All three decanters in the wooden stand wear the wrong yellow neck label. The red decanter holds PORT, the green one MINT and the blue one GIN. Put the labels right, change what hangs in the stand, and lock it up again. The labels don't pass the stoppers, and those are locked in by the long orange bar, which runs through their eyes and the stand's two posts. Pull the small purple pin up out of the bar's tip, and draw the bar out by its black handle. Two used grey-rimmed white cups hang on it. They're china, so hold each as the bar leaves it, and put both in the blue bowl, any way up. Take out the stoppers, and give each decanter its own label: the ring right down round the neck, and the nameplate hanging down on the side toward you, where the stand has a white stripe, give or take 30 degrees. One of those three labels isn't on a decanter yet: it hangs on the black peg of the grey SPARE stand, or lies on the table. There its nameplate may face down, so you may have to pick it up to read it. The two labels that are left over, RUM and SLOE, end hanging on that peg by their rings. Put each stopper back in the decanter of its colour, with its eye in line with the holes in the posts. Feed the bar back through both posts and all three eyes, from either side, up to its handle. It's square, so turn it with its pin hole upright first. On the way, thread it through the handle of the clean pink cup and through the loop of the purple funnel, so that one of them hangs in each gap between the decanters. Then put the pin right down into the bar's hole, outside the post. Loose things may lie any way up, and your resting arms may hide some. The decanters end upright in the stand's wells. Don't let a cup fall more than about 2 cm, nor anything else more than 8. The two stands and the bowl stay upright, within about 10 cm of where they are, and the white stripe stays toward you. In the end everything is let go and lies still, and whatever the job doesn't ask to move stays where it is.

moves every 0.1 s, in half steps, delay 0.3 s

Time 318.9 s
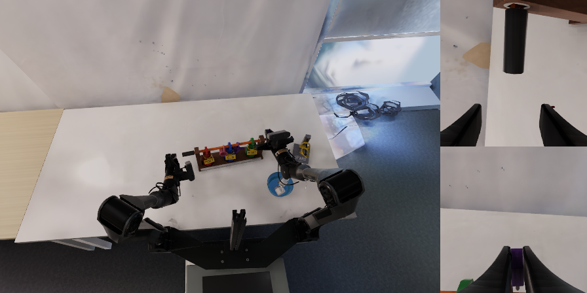C559 R551708395470526592594493533010 L445727368498544590513589457050

R504516500
R504510500
R504508500
R504506498
R504506498
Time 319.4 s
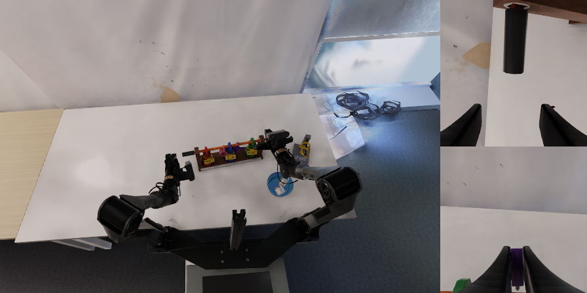C559 R551710396470528591594493533010 L445727368498544590513589457050

R504506498
R504506498
R504506498
R502506498
R502504498
R502504498
hold
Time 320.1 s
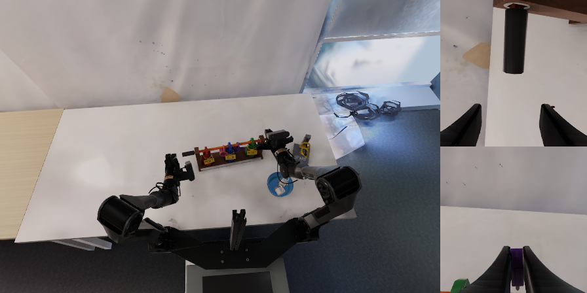C559 R552710396471528591594493533010 L445727368498544590513589457050

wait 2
R498502498
R498504498
R498508496
R496510496
R496510496
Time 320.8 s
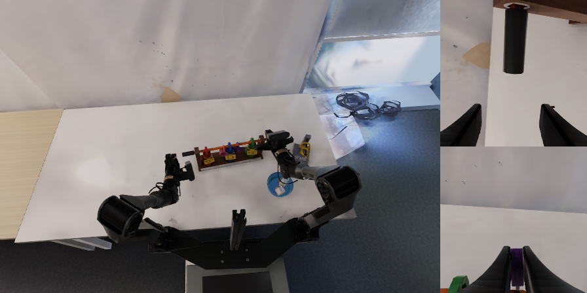C559 R552711396471528591594492533010 L445727368498544590513589457050

R496510498
R496508498
R496508500
R496508500
R498512498
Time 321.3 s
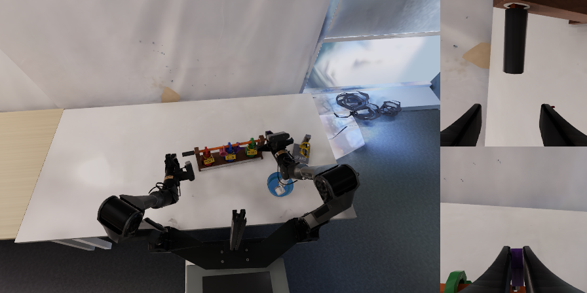C559 R552712396471528592594492532010 L445727368498544590513589457050

R496518498
R496520498
R496522498
R496520498
R496516498
